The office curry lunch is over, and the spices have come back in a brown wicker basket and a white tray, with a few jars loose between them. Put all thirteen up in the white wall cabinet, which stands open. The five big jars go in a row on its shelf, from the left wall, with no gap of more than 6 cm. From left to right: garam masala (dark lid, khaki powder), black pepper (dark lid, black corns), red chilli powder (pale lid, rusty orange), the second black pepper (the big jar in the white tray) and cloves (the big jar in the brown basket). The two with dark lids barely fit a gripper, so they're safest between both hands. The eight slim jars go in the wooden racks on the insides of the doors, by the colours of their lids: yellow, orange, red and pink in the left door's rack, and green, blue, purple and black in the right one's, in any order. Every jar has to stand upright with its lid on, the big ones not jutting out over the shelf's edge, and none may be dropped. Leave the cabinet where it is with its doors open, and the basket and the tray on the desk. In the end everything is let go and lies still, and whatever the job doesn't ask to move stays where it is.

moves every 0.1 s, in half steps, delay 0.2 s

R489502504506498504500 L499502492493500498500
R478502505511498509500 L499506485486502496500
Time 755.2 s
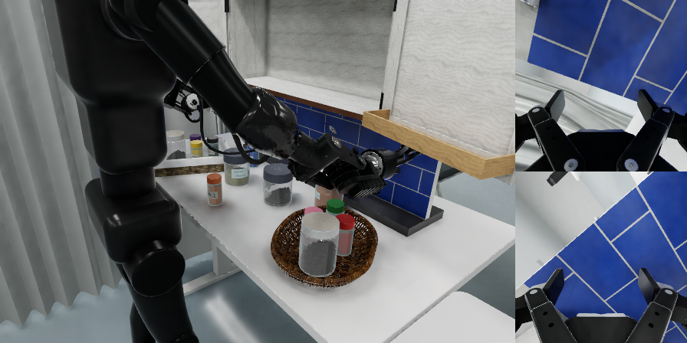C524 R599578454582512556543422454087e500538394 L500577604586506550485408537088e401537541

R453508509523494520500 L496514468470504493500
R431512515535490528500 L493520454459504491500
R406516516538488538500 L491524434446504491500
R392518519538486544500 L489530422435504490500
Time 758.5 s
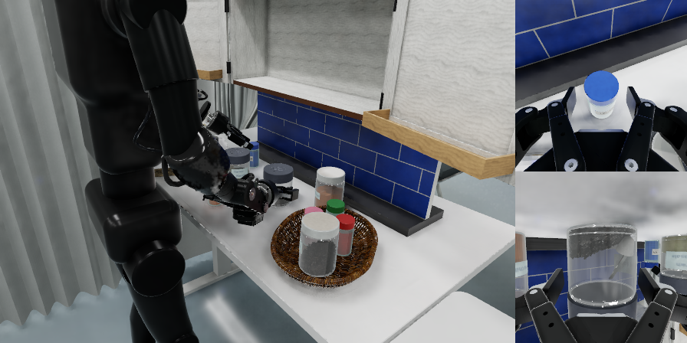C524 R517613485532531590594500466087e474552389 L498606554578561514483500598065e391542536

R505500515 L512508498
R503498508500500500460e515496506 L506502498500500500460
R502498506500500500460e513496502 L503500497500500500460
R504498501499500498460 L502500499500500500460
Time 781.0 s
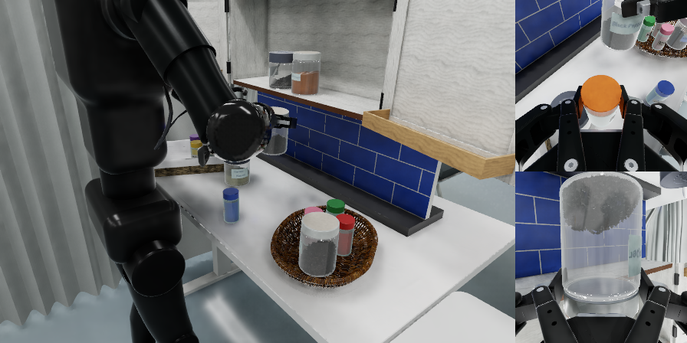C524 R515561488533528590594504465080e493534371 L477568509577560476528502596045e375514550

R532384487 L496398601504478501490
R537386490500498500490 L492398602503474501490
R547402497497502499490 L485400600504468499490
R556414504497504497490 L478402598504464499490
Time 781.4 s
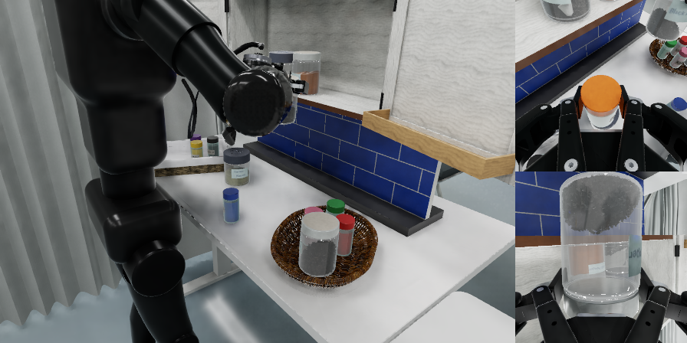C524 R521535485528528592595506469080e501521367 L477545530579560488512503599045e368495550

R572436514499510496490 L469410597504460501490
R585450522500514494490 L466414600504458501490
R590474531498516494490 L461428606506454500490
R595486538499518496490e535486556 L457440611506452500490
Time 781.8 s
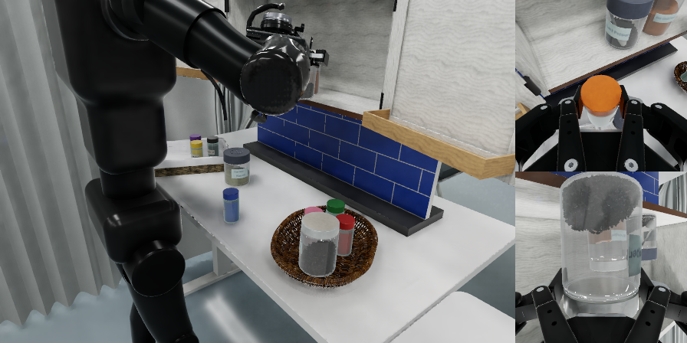C524 R535523487535530589593503463080e507515371 L472527548580560510485504599045e361479545

R578506533499514496490e528486547 L458466607505456503490
R562510528499510496490 L461486604503460503490e496492493
R535524518499506498490 L473518570501472504490
R516526511 L485534543501482502490
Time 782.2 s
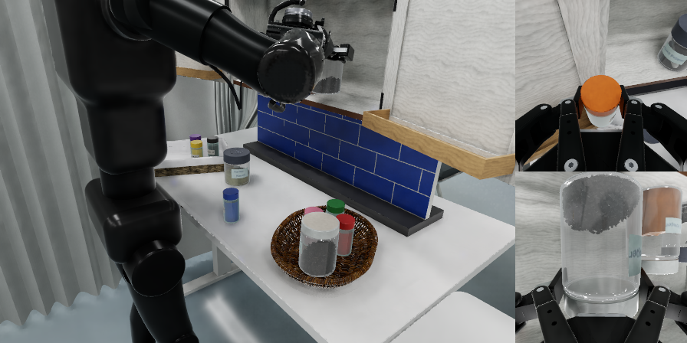C524 R551524493545531584588500453080e512515379 L464520570571560536455501589045e358471539

R504524505 L495546516500494500490
R501520502 L497550503
R499510503501500502514e504490499 L499538496
R500506500501500502507e506488498 L499526496
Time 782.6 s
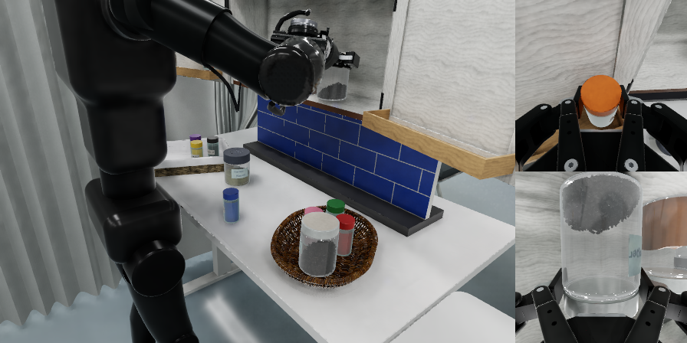C524 R553527494546530584588499452080e512516381 L462526576569560542448500586045e359472540

R502502499498500501506 L499514498498500501514
L499508498499500503511
L500504500500500500510
hold
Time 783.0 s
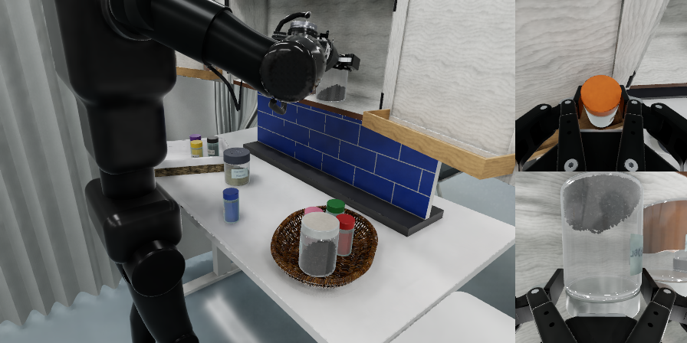C524 R553528494545530584588500452086e513515381 L462530575568560541449500586049e359472541

L498504501
L497504499
L497504499
hold
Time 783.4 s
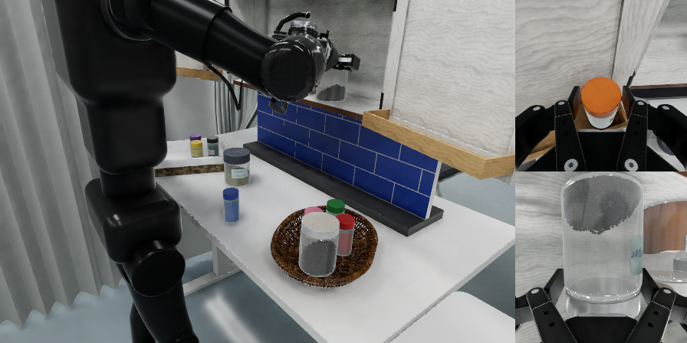C524 R553529494545530584588500452086e513515381 L462530575569560541449500586055e359473541

hold
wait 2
R496496493 L497494497
R493494485 L492490496
R485488469 L484478491
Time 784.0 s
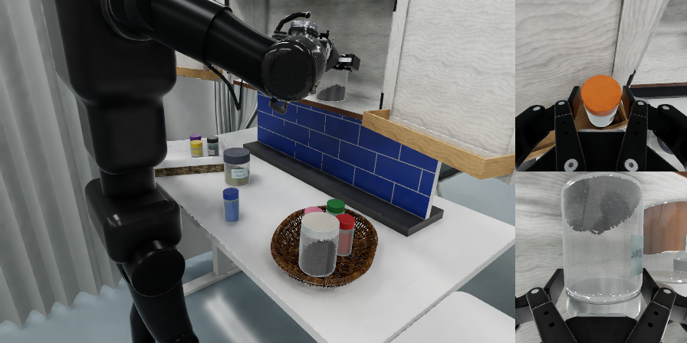C524 R553528494545531584588500452086e513514380 L462530575568560541449500586055e359471540

R479486454 L477466487
R470488436501504497500 L472470484499498504500
R465494421506506498500 L470478480497498509500
R465528406512512498500 L472508465489498518500
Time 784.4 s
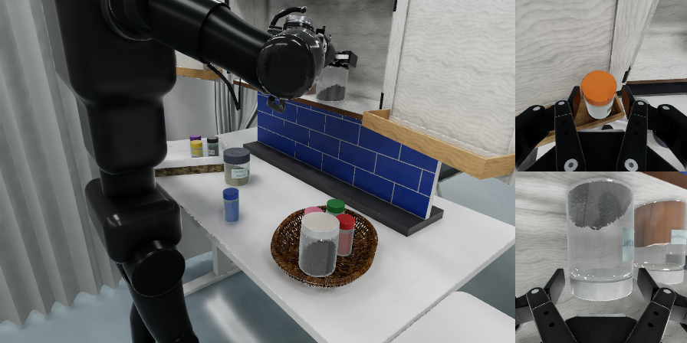C524 R549526488546530584588500452086e510512374 L458527572568561540449501586055e357466536

R470558396516520497500 L473532458485498524500
R467590395516524499500 L480570452482504529500
R468602397518526498500 L485596448480508530500
R466608398515526501500 L493618454485512518509e525550551
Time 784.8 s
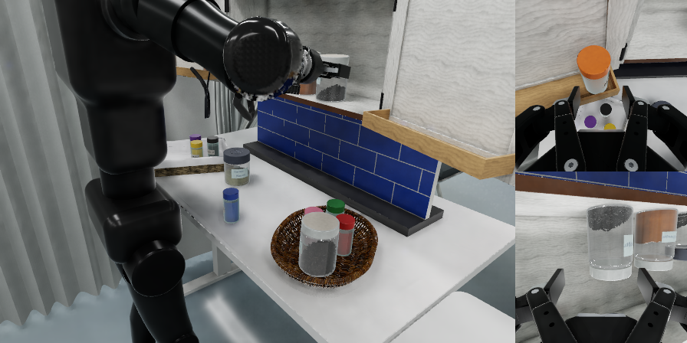C524 R543531468557515580581503442086e498511358 L452532565556575535448499585055e358466535

R468608397513526502500 L500624462492516507509e518556540
R468604397509526501500e405552473 L496630474499514496506
R466606398503526503500e394554478 L503624478503514484500
R465604394499528504500 L496616480508510478500
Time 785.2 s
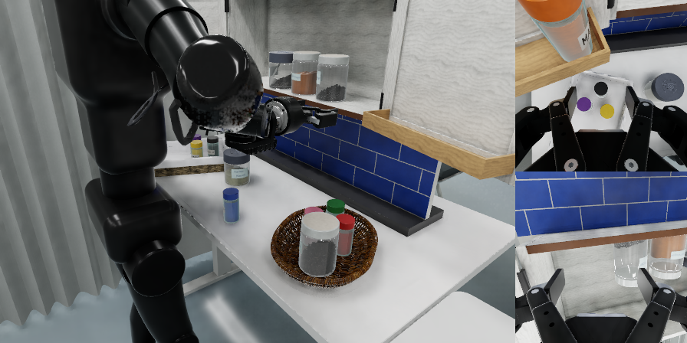C524 R537550448571505570570507429086e484517351 L452554559555579528456499590063e361476543

R465602394497528505500 L494610481508504472500
R466600398494524506500 L483604480510498467500
R464600398490520508500e416520501 L478602478511492463500
R463598401488516508500e419516504 L467600471512486460500
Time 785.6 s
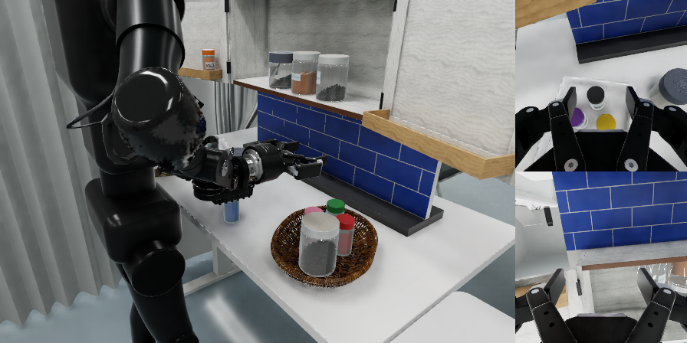C524 R531570427582507556556508417086e467524349 L452574558572561532461497592063e360492545

R461602397488514508500 L462596468515480457500
R466590410488508508500 L459582465513478462500
R470582422487504506500 L463568466511478469500e468626386
R480556446491502505500e466514511 L474546479506482481500e475586401
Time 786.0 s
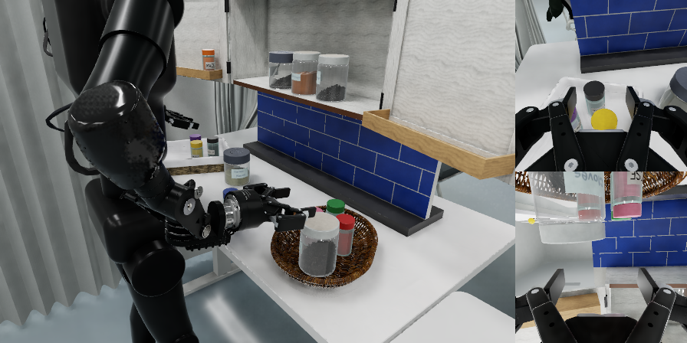C524 R525587409586515549549504413086e457527350 L447588554582535544453497588063e355515538

R489536468494502502500e464514512 L476538485501484489500
R492516482 L489516493502492493500
R494506494 L496508499
hold
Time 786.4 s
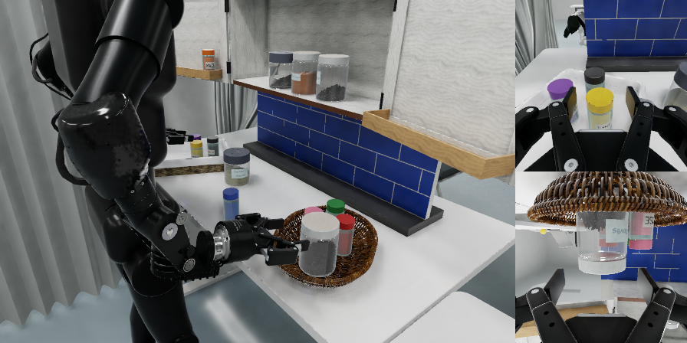C524 R521598399586520546547500412086e452530352 L443596550581521554444500583063e351531523

hold
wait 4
R513502506
R523504513
R544508525 L508508506
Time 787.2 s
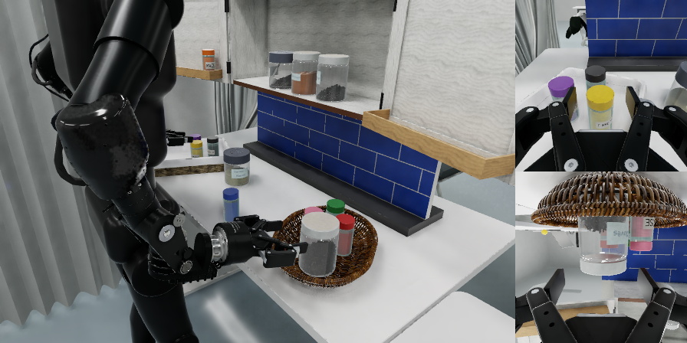C524 R521598399587520546547500412086e452530352 L442596550581521555444500583063e351532521

R559512533 L514518510e503522472
R560510535e513530525 L526530515e511536465
R553510533e504528526 L524544515
R539508521 L528538514
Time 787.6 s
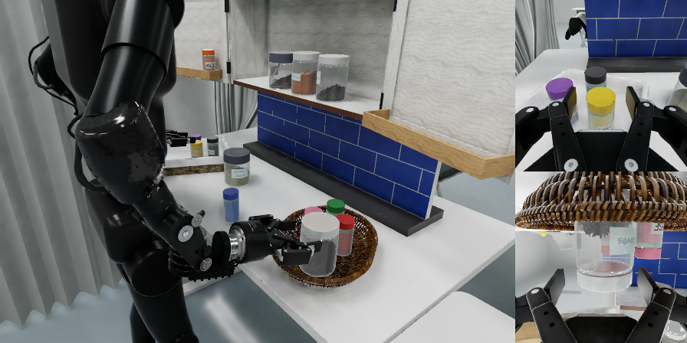C524 R530600404586520546547499412086e456534354 L445599552581520555444499583063e353535520

R530504520 L528526514
R521502512 L520518508e515524474
R515502508 L514510504e504518469
R508502504501500502460e491506505 L501510497498500501460
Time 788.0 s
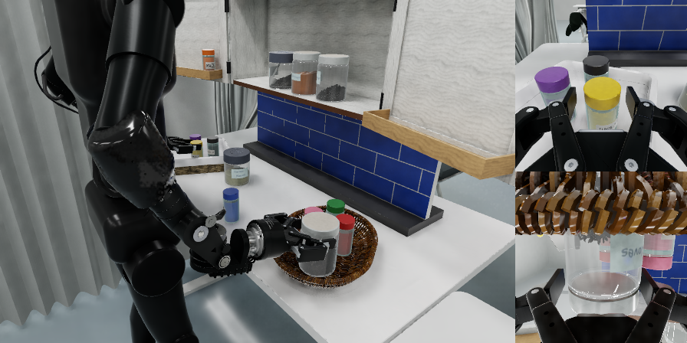C524 R537601408587520546547500412086e457538358 L450605556581520555444499583063e357541516

R505500503501500502460e489504504 L498506494499500503460
R500500500500500500460 L497502499499500503460
R498500501500500500460 L499502498500500500460
R500500500500500500460 L499502498500502500460
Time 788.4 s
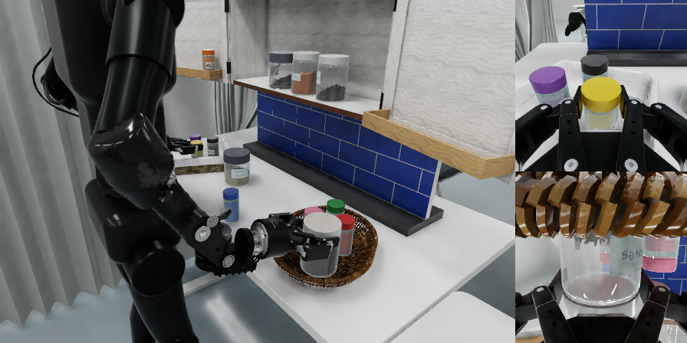C524 R538601408586520546547500412080e457539359 L450606556581521555443500582045e358543513

L499502498500500500460
R500492500 L500492500
R500484500 L500484500
R502460499 L500460500
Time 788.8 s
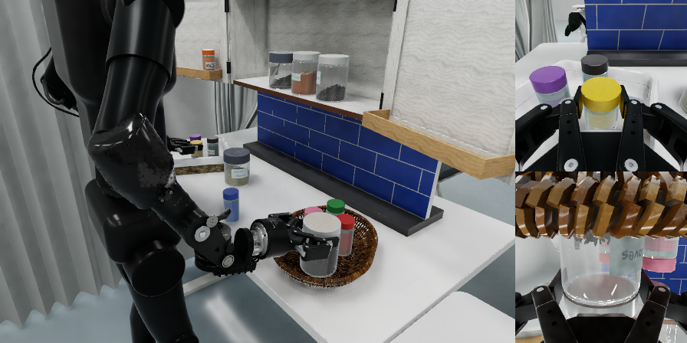C524 R538601409586520546547500412080e457538359 L450606555581521555444500583045e357542513

R502444499 L500442500
R499434498 L498432501e463470489
R497434497e483458468 L496432501e463470483
R499450498e486468477 L495450497
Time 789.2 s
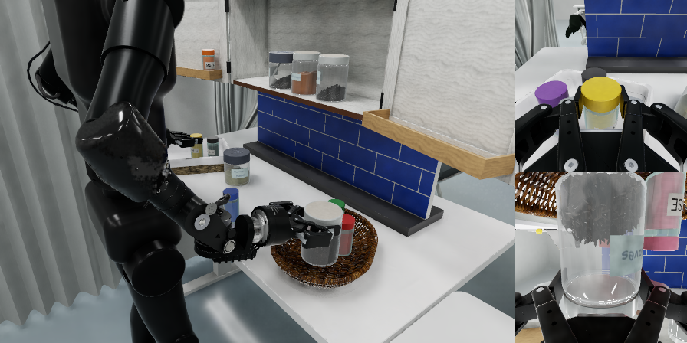C524 R539592409587520546547501412080e455533354 L450596556581521555444500583045e353538514

R499466498 L499466496
R499484498 L498484501
R499494498 L499492503e495500491
Le497502491
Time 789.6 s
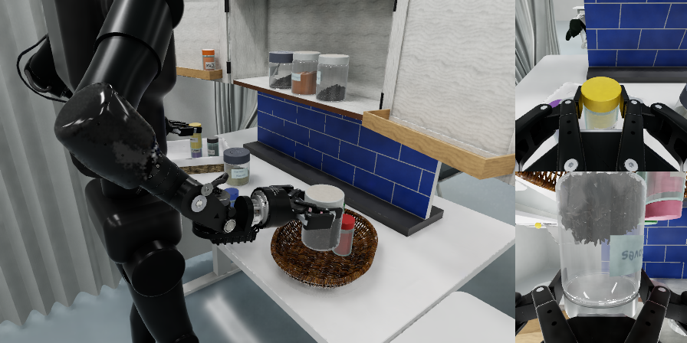C524 R538584409586520546547500412080e454528350 L450589555581521555444500583044e349535512

hold
hold
hold
hold
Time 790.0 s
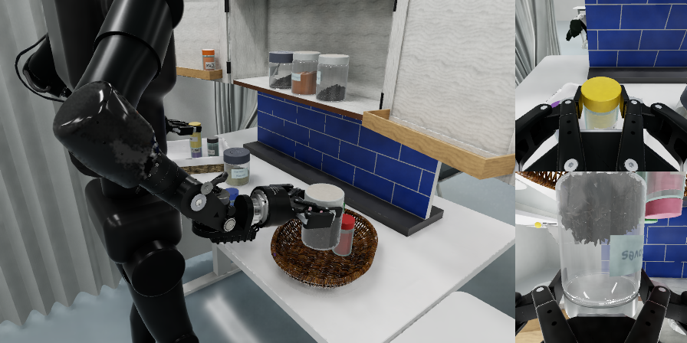C524 R538584409586520546547500412080e454527350 L450589556581521555444500583044e348534512

R501488508500498500490 L500484500500502500490
R501478515501496497490 L497470503
R504450532503488495490 L491436511502506499490
R505430547503484495490 L486412515503510497490
R506406563502478493490 L484386516505514496490e460410526
R506398570502476493490 L480374515505514496490e462388532
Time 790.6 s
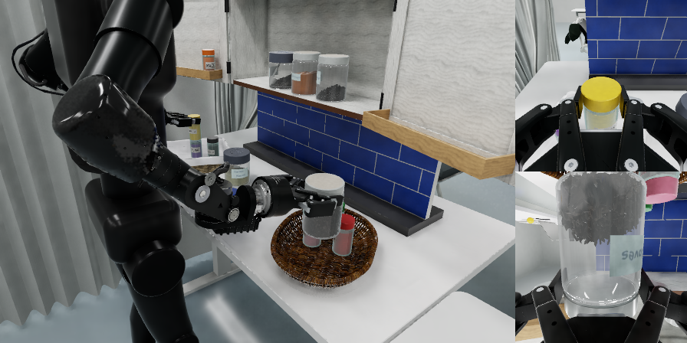C524 R539575415583517552553500415080e456524348 L449577557583519552446501584044e344525515

R508390575504476492490 L477370512503514497490
R509390577504478492490 L477376508504518499490
R512390580502478493490 L478380505503518497490
R514388580502480493490 L477388506501516497490
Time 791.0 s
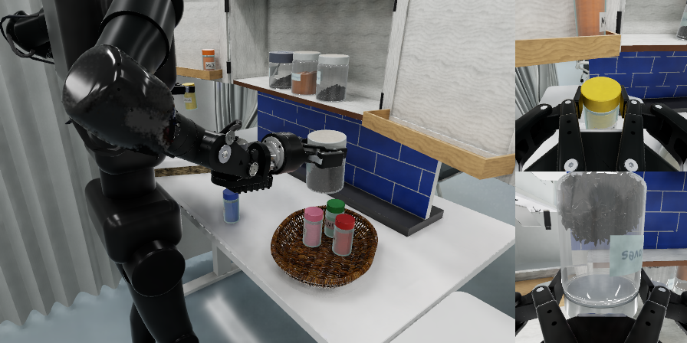C524 R541554429575513565565500424080e464516344 L445548562588512546454501589044e339503520

R518390585502482493490 L480402515501510497490
R523392589500484494490 L482408529501504497490e474494435
R538400595501490496490 L497432549500496500490e481530462
R547406598501496497490 L510440568501488497490
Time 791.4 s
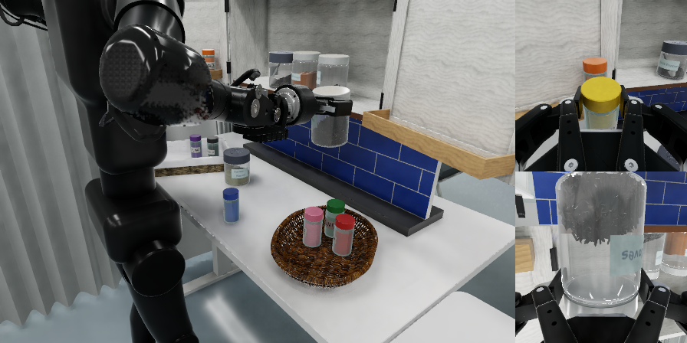C524 R545535445567512573574499432080e477514347 L443526565593509537463501593044e338486519

R564428597500502500490 L529474581499488509490
R578446594499508503490 L540500588494490519490e530518572
R583472578499510504490 L537516568494494519490e529524562
R577486565502508506490 L530510545497496509490
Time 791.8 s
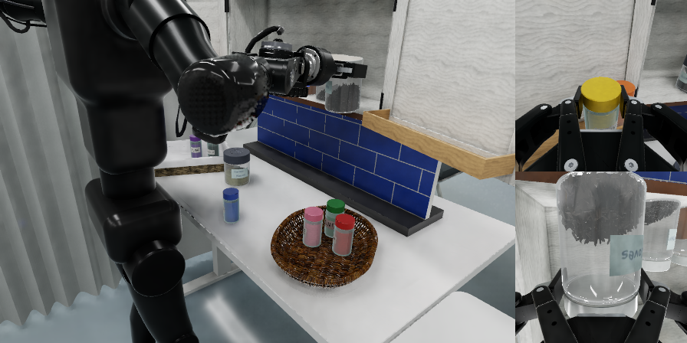C524 R558524462569518570572498430080e493520359 L446522581588517545454501589044e338489521

R555512539500506506490 L515524520
R532520525499502503490 L507534508
R515522512 L503528503e503522508
R504516507 L503518501e499528503
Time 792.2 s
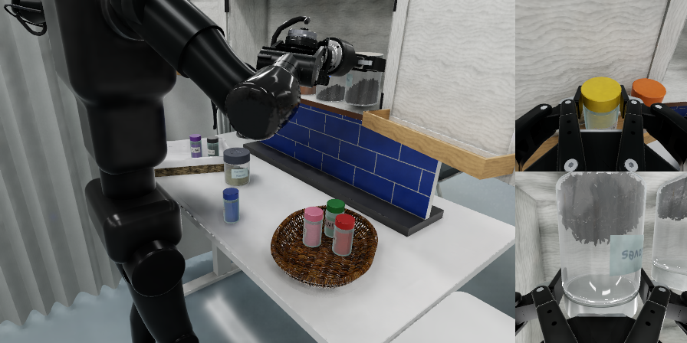C524 R569525470571520567569500427080e502525371 L450526586586522546453500588044e342491528

R499508504502500499514e494514506 L503498503503500497514
R499506503501500502507e494514506 L499498504501500497511
R498502501501500502506 L499498504499500498510
R498502501
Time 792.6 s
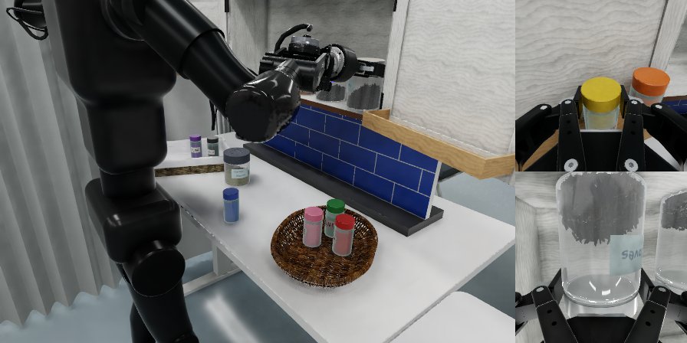C524 R570528471571520567568500427085e502527373 L450529586586521546453500588054e342493529

hold
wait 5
R494500496 L495494497
R490498489 L490488495
R477494474 L480478490
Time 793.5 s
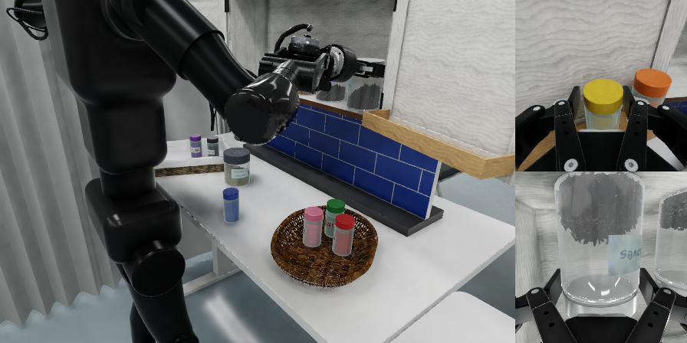C524 R569528471571520567569500427086e501528372 L450528587586521546453500588055e342494528

R465490463 L475472487
R454500456 L470486480e476534453
R450508451 L468504475501498497500e477540451
R445548449494502506500 L464532461503500495500
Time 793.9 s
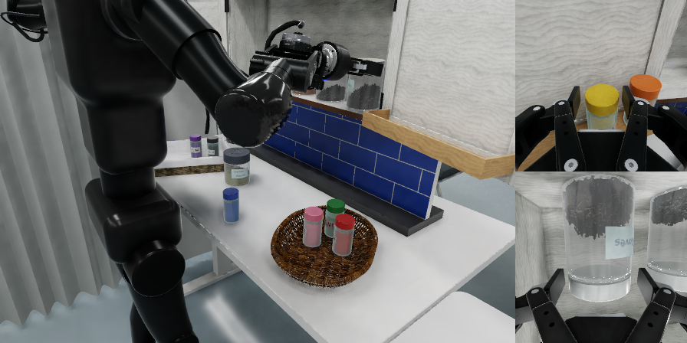C524 R563526465571519567569500427086e496527366 L446525584586522545454500589055e338496522

R442582446491504509500e429508452 L460562448503502495500
R441612444489504512500e420514457 L460596448498504501500
R442624446491502516500 L463612453495506504500
R445632442487502517477 L475622470494508508509e503540491
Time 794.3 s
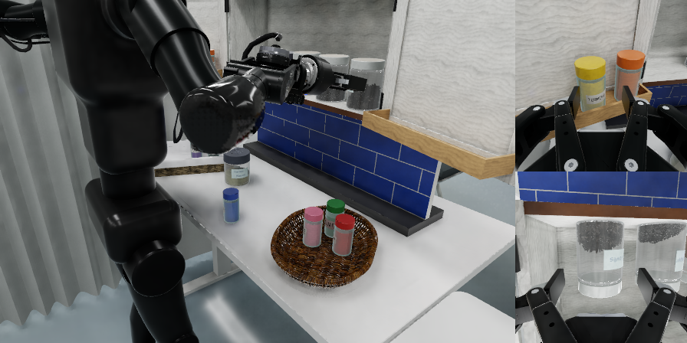C524 R552538455572525565567499426086e485526357 L439536574588520543456499590055e335503513

R449630437485504518477 L488624483494510513509e512550511
R451628434485504518484e441492475 L501620496494510515506
R451624434485502518500e448494482 L507618502494510515500
R451626430484504520500 L513616506495512516500
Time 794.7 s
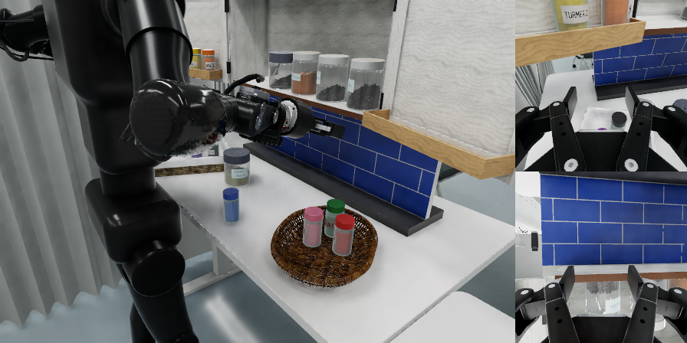C524 R543560445570536562567500425065e475525351 L435560569588529537462500592063e336509512

R453622429482504521500 L513616508494512521500
R458608436484502520500 L514602510496510520500
R462596443487502517500 L514588510497508516500
R472566459491502511500 L513558506497504509500
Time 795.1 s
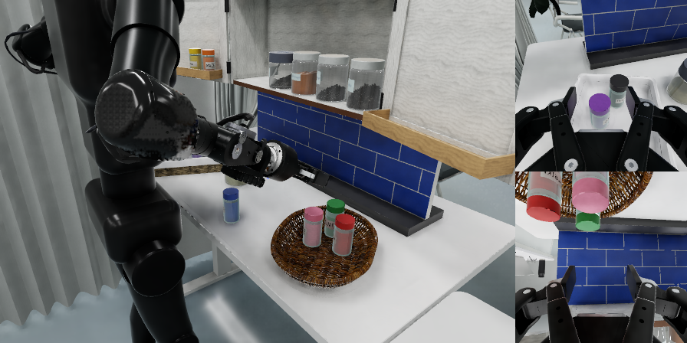C524 R533586430564553555565500424063e466524348 L436588569585545527470500595063e343519520

R481542475494502506500 L510536505498502507500
R492518490 L507514502
R497508497 L503504501
hold
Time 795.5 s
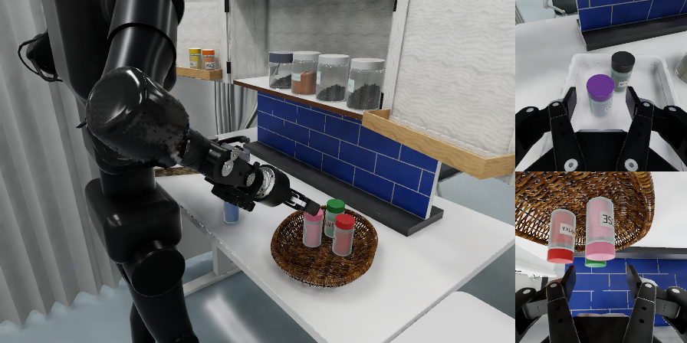C524 R529596424562559552564500424063e465524348 L437597570583551524472500596063e347524523

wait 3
R506510504
R514520510
R523530520
R528536527
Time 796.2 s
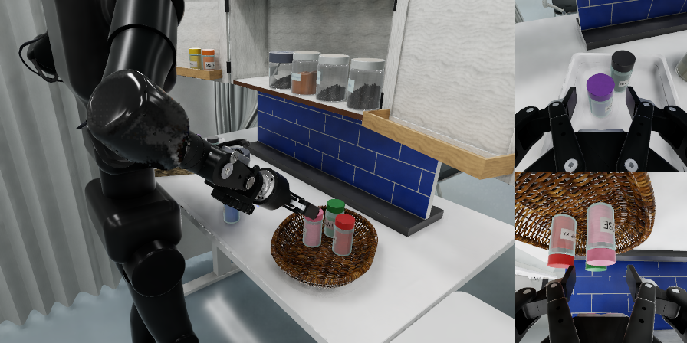C524 R530598425562560552564500423063e465526349 L437597570583551524472500596063e347525524

R525534525
R522528522
R516516516
R510508511
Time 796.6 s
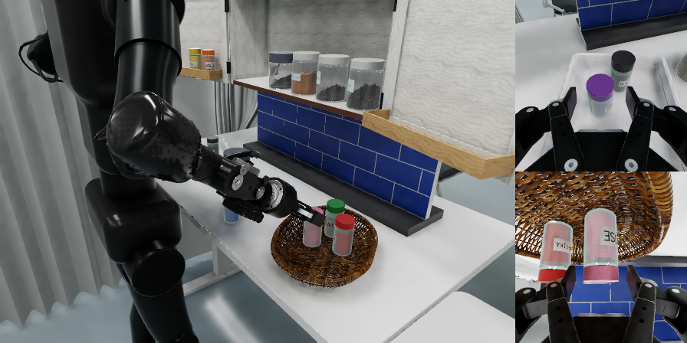C524 R534605429562560551564500423063e467532354 L437597570583551524472500596063e347525524

R504504505500498500460
R501500502500500500460
R502498499500500500460
R500498500500500500460
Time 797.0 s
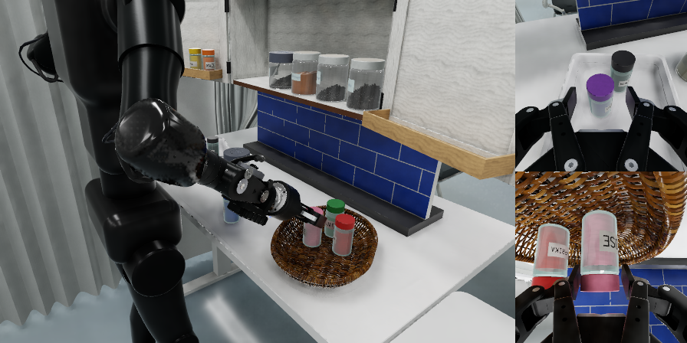C524 R535607430562559552564500424044e468534355 L437597570583551524472500596063e347525524

R500500500500500500460
R502500499500500500460
R502492499
R502482499
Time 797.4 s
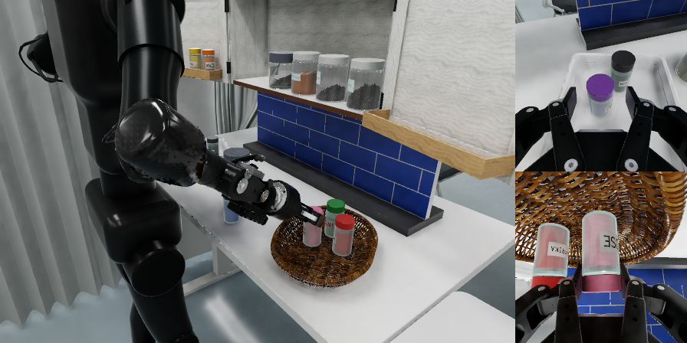C524 R535606430561559552565500424044e468533355 L437597570583551524472500596063e347525524

R502460499
R499446498
R499436498
R499436498
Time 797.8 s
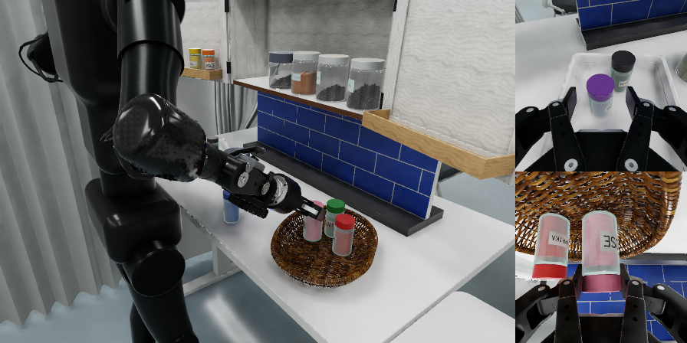C524 R535599430561559552564500424044e468530353 L437597570583551524472500596063e347525524

R499450498
R499468498
R499486498
R501496497
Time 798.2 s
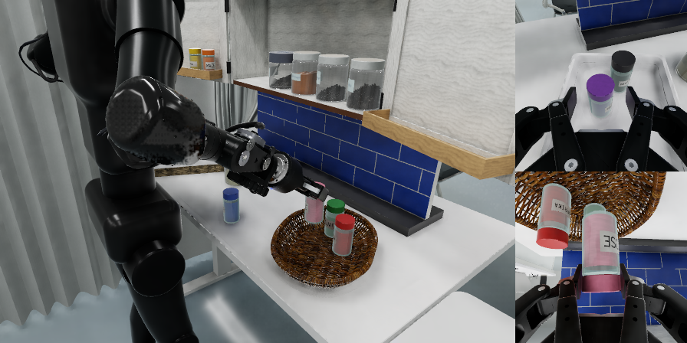C524 R535590430561559552565500424044e469526350 L437597570583551524472500596063e347525524

hold
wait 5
R491500511500496500490
R482500523500492500490
R458502552501482502490
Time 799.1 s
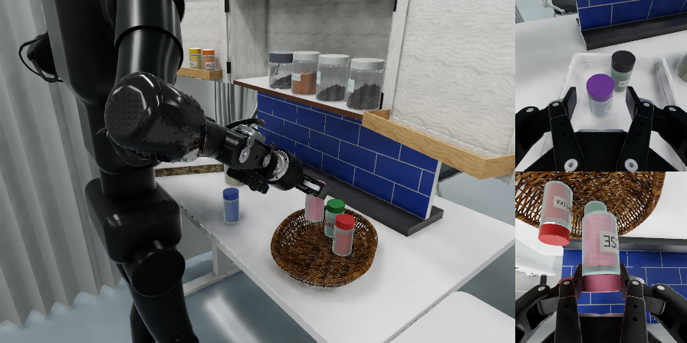C524 R535589430561560552565500424044e469525349 L437597570583551524472500596063e347525524

R442504574503476501490
R427504596504468501490
R419506605504466499490
R418508608504464499490
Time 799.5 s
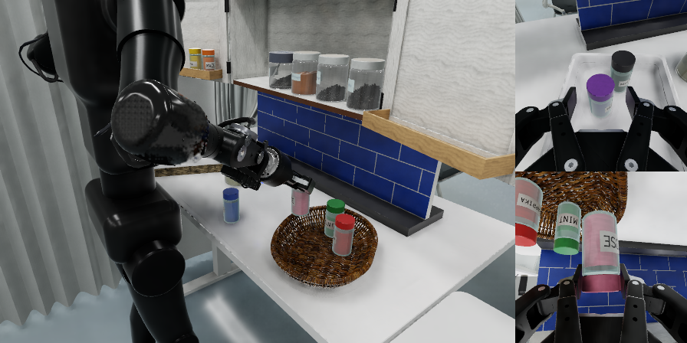C524 R524591443551560561577500436044e471529352 L437597570583551524472500596063e347525524

R417512610503464501490
R418516608502466499490
R417516610504466499490
R416522608502466499490
